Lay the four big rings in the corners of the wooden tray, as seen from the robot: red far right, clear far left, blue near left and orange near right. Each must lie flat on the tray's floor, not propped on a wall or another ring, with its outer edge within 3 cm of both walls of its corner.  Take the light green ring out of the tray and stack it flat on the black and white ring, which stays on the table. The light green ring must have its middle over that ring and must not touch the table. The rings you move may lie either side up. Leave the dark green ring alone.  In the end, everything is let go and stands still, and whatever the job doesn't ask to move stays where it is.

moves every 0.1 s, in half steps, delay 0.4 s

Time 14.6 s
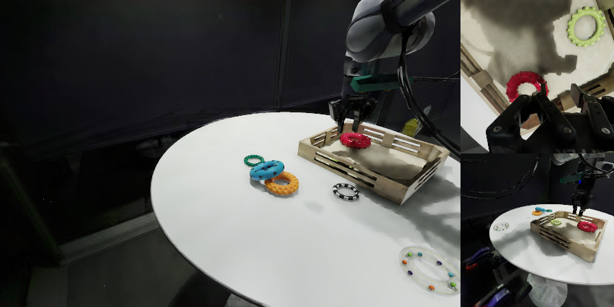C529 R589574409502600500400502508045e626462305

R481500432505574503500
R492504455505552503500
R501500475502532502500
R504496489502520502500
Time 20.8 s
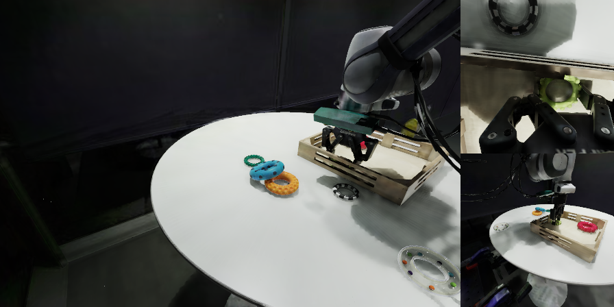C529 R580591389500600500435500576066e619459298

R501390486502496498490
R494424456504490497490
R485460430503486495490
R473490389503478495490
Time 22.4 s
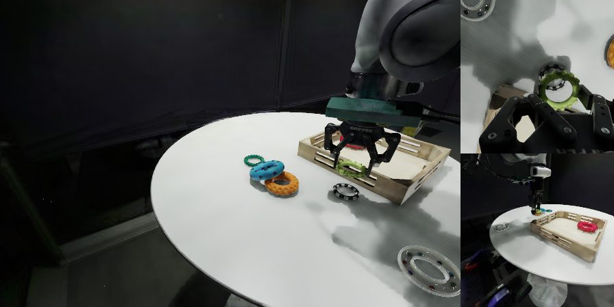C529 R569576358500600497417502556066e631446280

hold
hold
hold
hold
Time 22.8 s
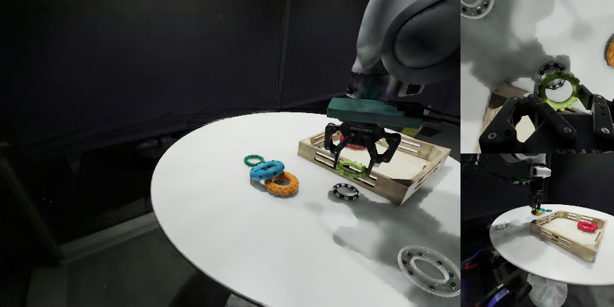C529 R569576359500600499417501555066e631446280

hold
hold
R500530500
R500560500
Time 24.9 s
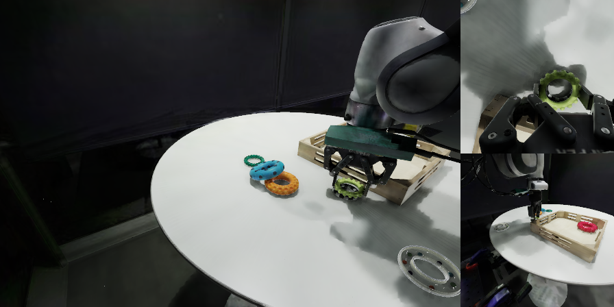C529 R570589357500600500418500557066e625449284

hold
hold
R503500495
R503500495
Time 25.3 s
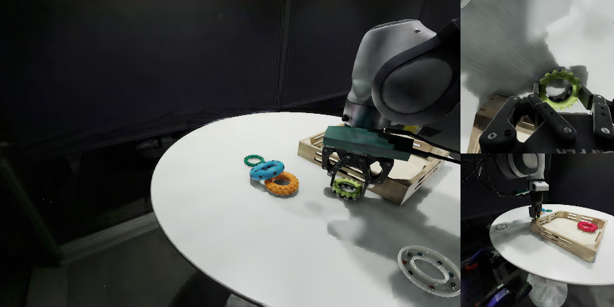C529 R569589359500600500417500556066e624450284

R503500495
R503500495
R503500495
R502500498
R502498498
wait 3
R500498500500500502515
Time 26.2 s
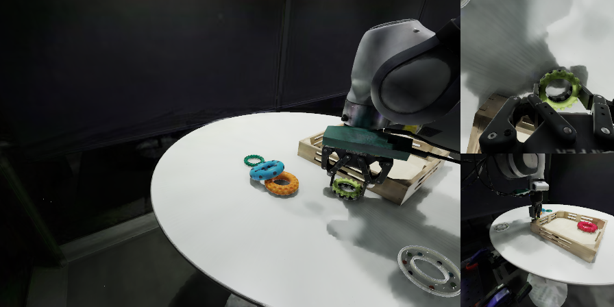C529 R569589358500600500417501556066e624450284

R500498500500500502515
R500498500500500502515
R500498500502500500509
R500484498
R500468498
R489430504500498500500
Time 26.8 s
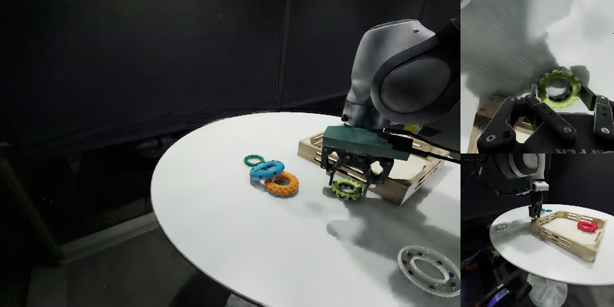C529 R569589358500600499417501556080e624450284

R477394508500496498500
R444382525497490494500
R415384536497484493500
R385422550494478489500
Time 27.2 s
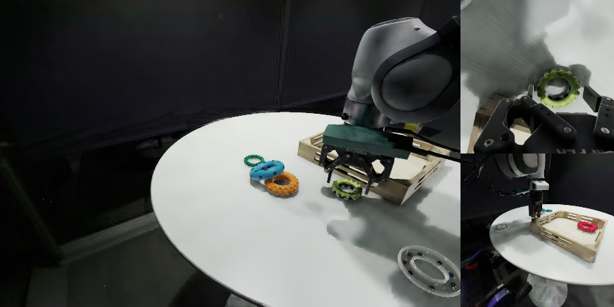C529 R569588358500600499417500556081e625449284

R367462562493474487500
R353502572491474485500
R344528580491474483500
R352542579489476486500
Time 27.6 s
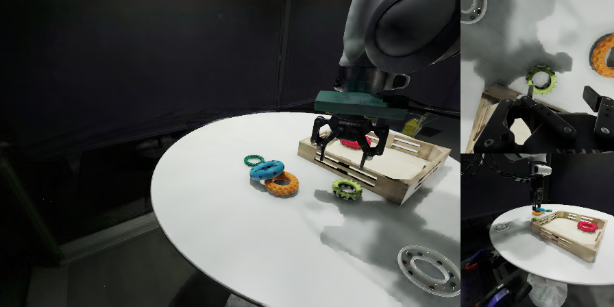C529 R559568361499600496414501551081e626449283

R364544576492480487500
R400544564494486491500
R430540550497490493500
R458530534497494494500
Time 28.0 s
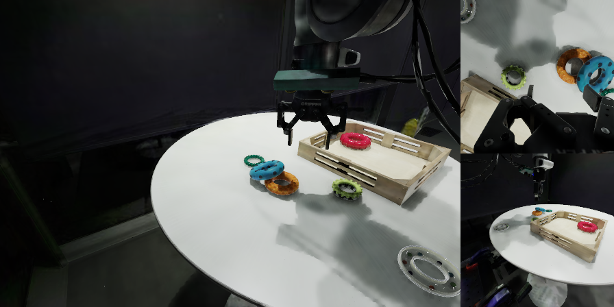C529 R542564367504600492409507540081e616456288

R476518523
R485510515
R488506510
R491506508
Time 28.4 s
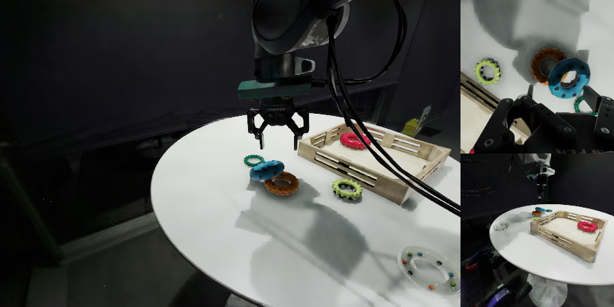C529 R528570374509599489406512532081e604471297

R491508506
R493512505
R495510505
R498508502
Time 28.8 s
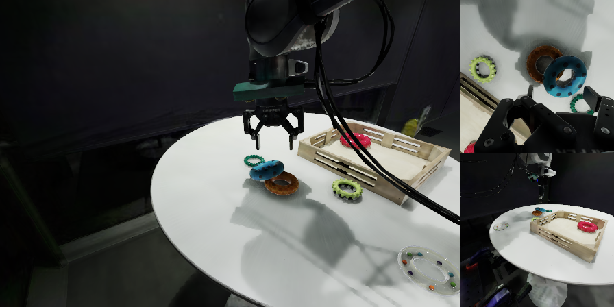C529 R527569375510599489406513532081e602475299

hold
hold
R502494500
R502494500
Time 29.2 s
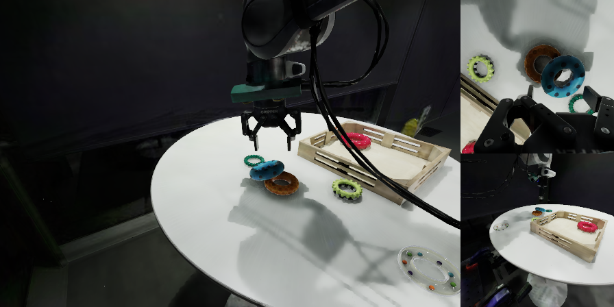C529 R526571376511599489406514531081e601477300

R502496498
R504498497
R504498497
R504498497
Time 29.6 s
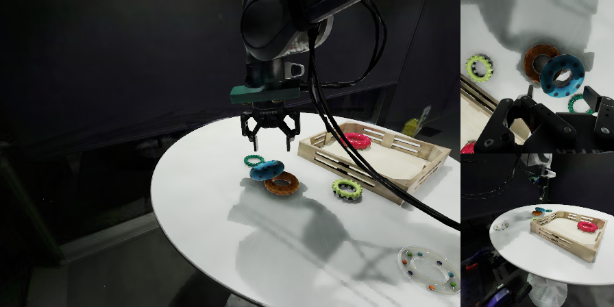C529 R525571376511599489406514531081e601477300

R504498497
R504498497
R509502494500502500465
R515504493500502500465
R524528487500500500469
R532550484500500500479
R528558485502500500489
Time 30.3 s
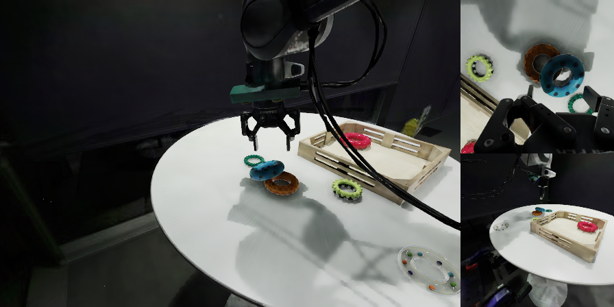C529 R525571376510599489406514531079e601477300

R520556486
R512542490
R504530491
R500520492
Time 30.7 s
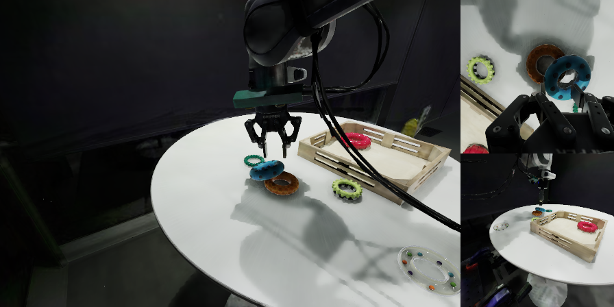C529 R529576375512599488407515532046e601477300

R499516494
R497512494
R497508494
R495506497
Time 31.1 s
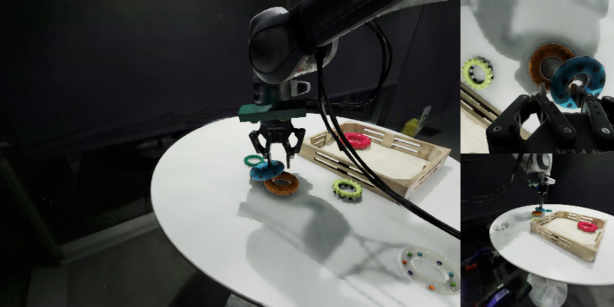C529 R531582374512598487407516533046e601477300

R495506497
R495504497
R495504497
R497504496
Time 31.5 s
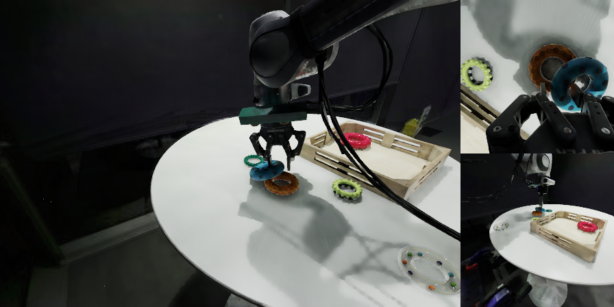C529 R531582374512598487407516533046e601477300

R501502496
R504498497
R504496499
R504496501
R502498502
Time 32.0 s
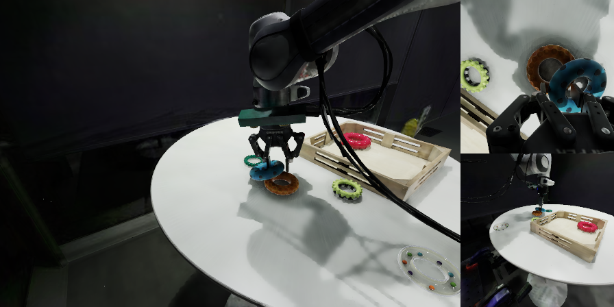C529 R530583374511599489407514532046e601476299

hold
hold
R501502504
hold
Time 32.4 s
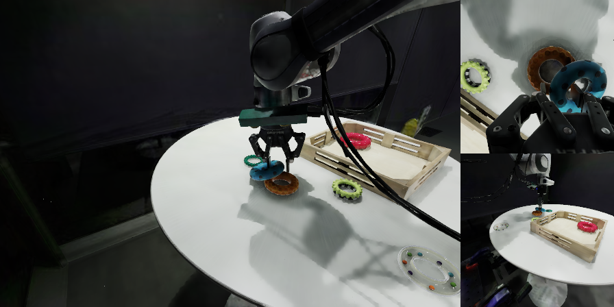C529 R530583373511599489406514532046e601475299

hold
hold
hold
hold
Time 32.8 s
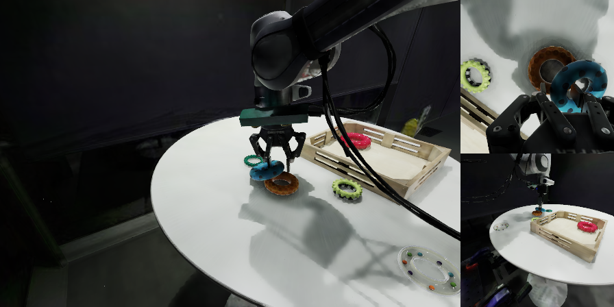C529 R530583373511599489406514532046e601475299

R498502502500500500460
R498500502500500500460
R498500502500500500460
R498500502500500500467
R498500502500500500470
R498500502500500500470
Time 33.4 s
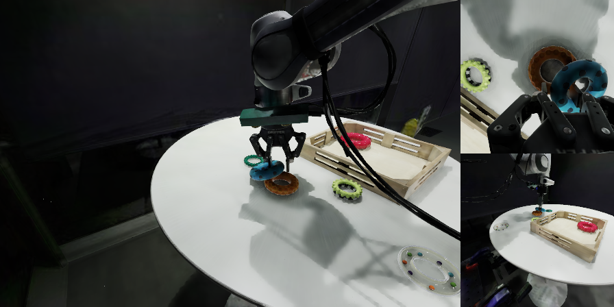C529 R530583373511599489406514532032e601475299

R498486502500500500470
R498472502
R520438500500494502490
R542406498501488506490
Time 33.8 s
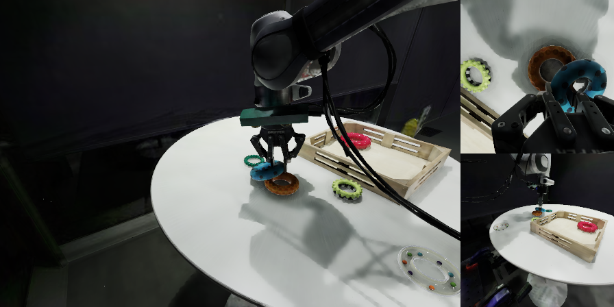C529 R530583373511599489406514532030e601475299

R593404495504476511490
R640416486505464515490
R679446479508456519490
R704472470506450523490
R713486462509446525490
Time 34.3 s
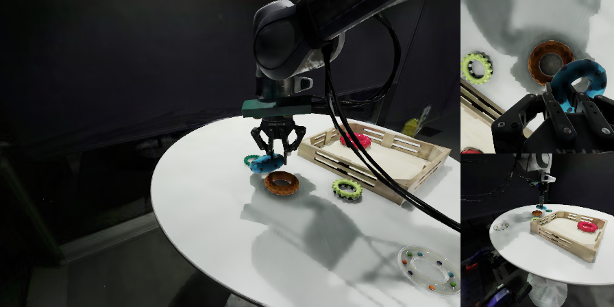C529 R532575376508599492404510527030e606470297

R712492458509444525490
R703490456511444526490
R693488456509444529490
R679486458510448531490
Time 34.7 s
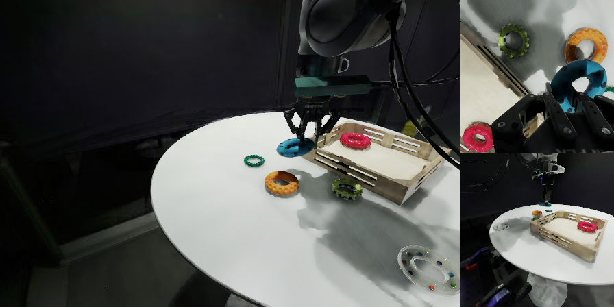C529 R557569380499600497400500504030e621456291

R668484464509450529490
R631496469511460524490
R595506474510468519490
R545518477507480513490
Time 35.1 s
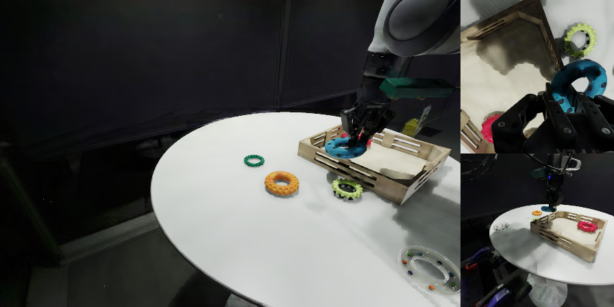C529 R588570378488599499404488476030e638446285

R513526483505488507490
R496518489503494506490
R493510493
R491502498
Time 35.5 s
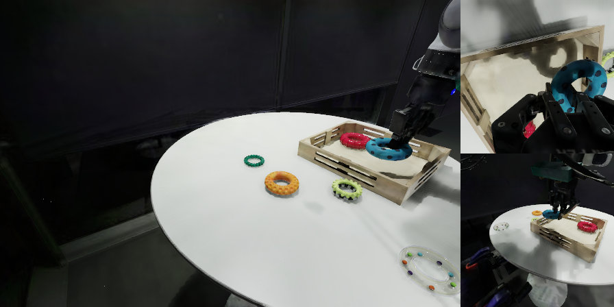C529 R607571376478598499411480459030e647443280

R492500501
R492500501
R492500501
R494500501
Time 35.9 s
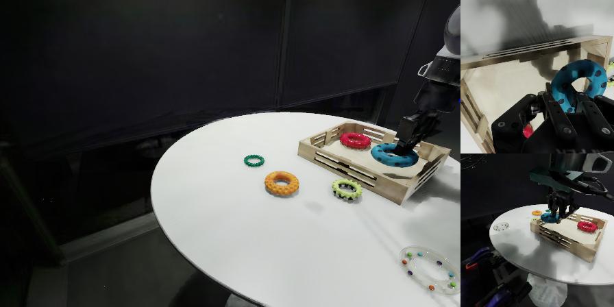C529 R608573374477597499413479456030e647443280

hold
hold
hold
hold
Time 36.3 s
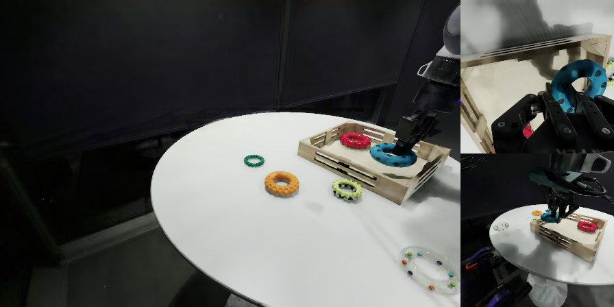C529 R607573374476597500413479456030e647443280

hold
hold
hold
hold
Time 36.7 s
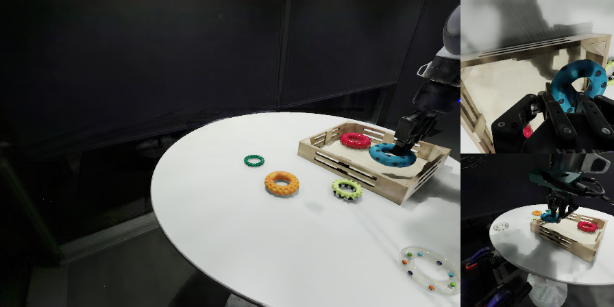C529 R607573374476597500413479456030e647443280

R498516500
R498532500
R500552500
R502568502
R502566502
R501558504
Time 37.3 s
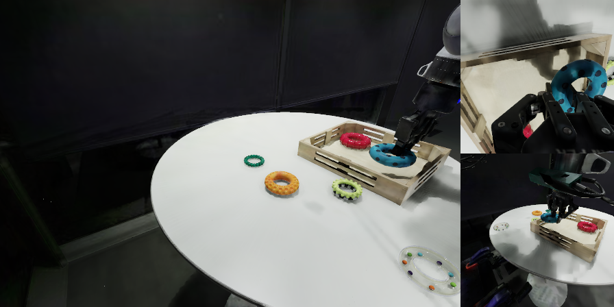C529 R607574374476597500413478456030e647443281

R501542504
R499530506
R499518506
R498512509
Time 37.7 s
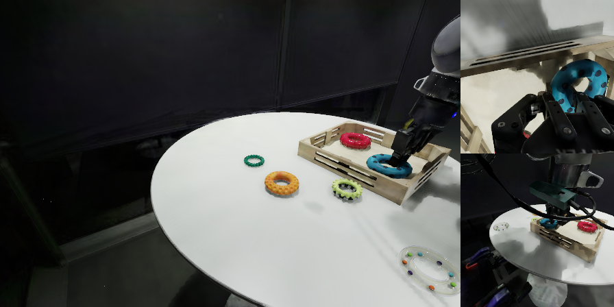C529 R607583374476597500413478456030e643445285

R498506509
R498502509
R496500509
R496500509
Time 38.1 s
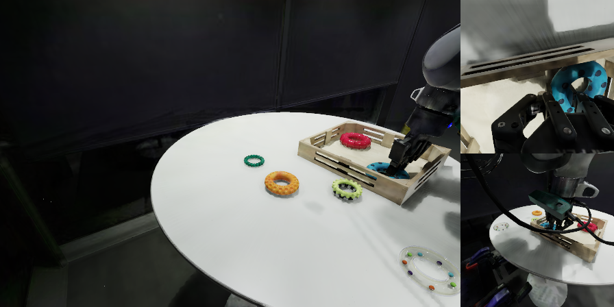C529 R607588373476597500413479456030e641446288

R496500509
R497500507
R499500506
hold
hold
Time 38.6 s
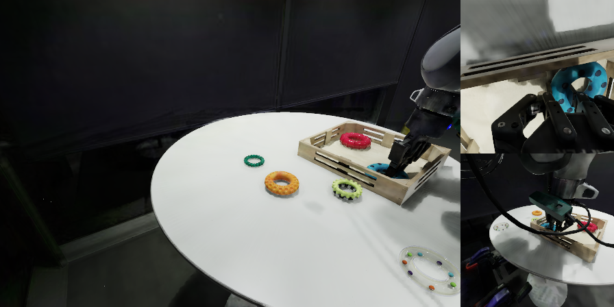C529 R607588373476597500413479456030e641447289

hold
hold
hold
hold
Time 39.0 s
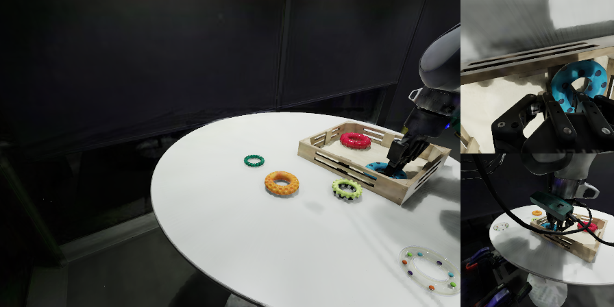C529 R607588375476597500413479456030e641447289

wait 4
R499498496500500500516
R499498496500500500516
R499498496500500500516
R499498496500500500509
R504484497
R506470497
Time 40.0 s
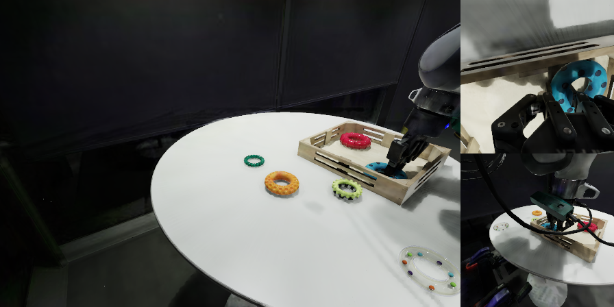C529 R607588375476597500413479456033e641447289

R516432497
R526396497
R529384491
R527384483
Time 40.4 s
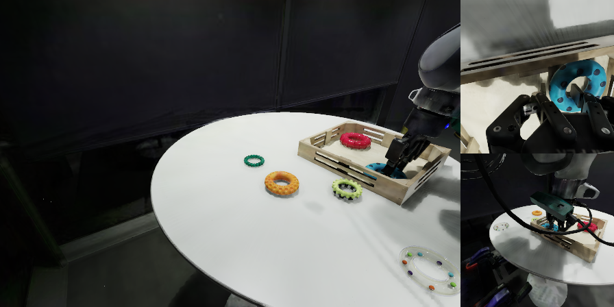C529 R607588375476597500413478456046e642446288

R508418448501502494500
R493452418500502490500
R472484375499500484500
R455498348501500482500
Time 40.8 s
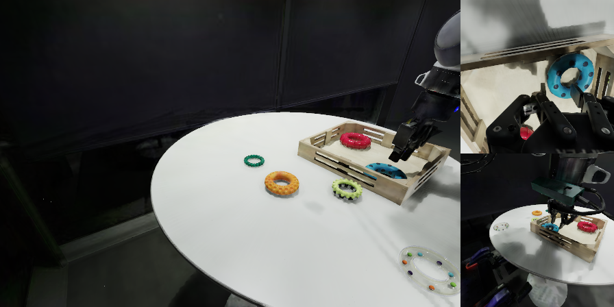C529 R609576376475597500414478455046e646444283

R444500331501498482500
R444496329505498483500
R448494333507498484500
R453494334507498484500
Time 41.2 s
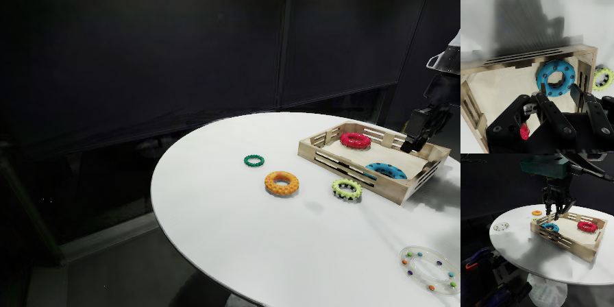C529 R606569363481598498413482454046e653440271

R455496335507498484500
R455496337507498484500
R463516356507500484500
R470536373508500486500
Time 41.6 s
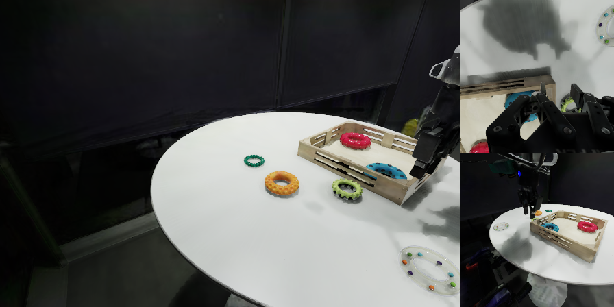C529 R595569339490599497414490451046e657439259

R486548413506502489500
R494552448505502493500
R500538480506502497500
R501526496
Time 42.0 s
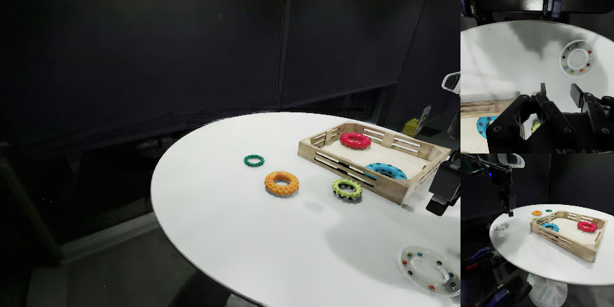C529 R587570316497600498415496448046e660440250

R498516502506502499500
R496510503506502501500
R498506502506504501500
R498506500
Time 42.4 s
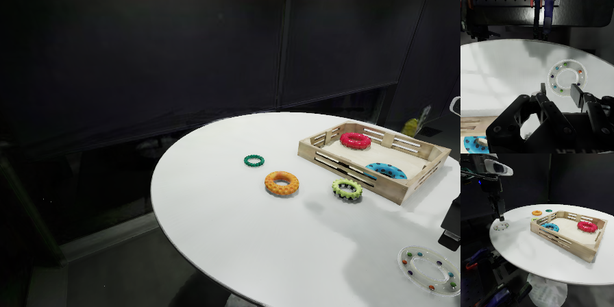C529 R586576309500600498415499448046e659440250

R500504498
hold
hold
hold
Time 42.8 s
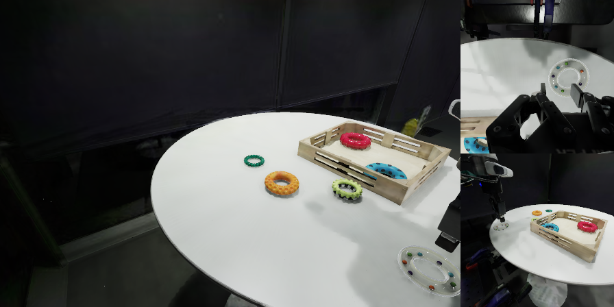C529 R586576310500600499414500448046e659439250

hold
hold
hold
hold
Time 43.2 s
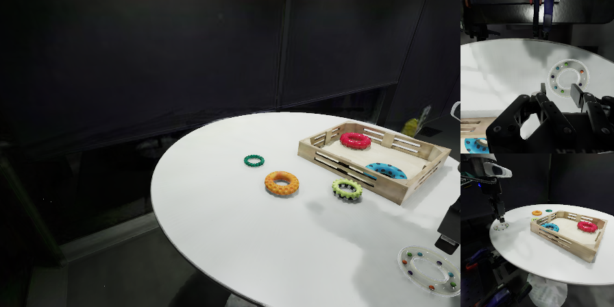C529 R586577309500600500414500449046e659439250

hold
R500530500
R500560502
R502570500
R502570500
R500554502
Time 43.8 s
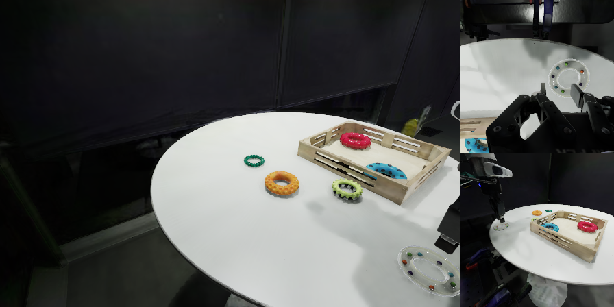C529 R586577310500600500414500449046e658439251

R499540506
R500526508
R500518510
R500510510
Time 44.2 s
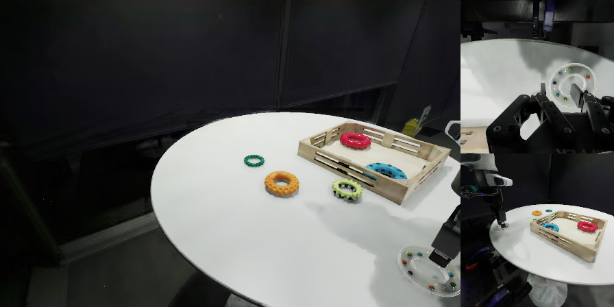C529 R586586309499600501414500448046e653439257

R500504510
R500502510
R500500510
R500500508
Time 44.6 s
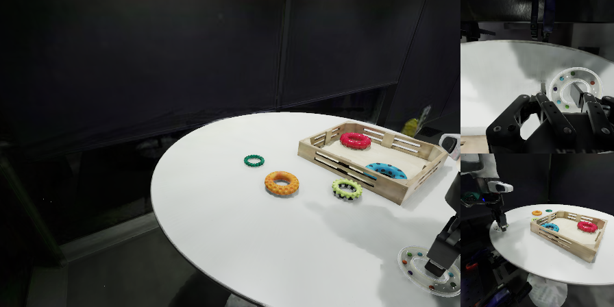C529 R586590308499600500414500448046e649439260

R497500507
R496502503
hold
hold
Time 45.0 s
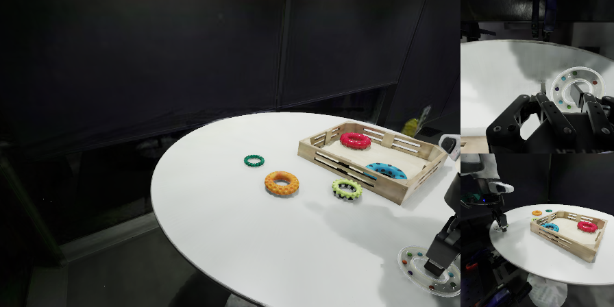C529 R587590309500600500414500449046e649439261

hold
hold
hold
hold
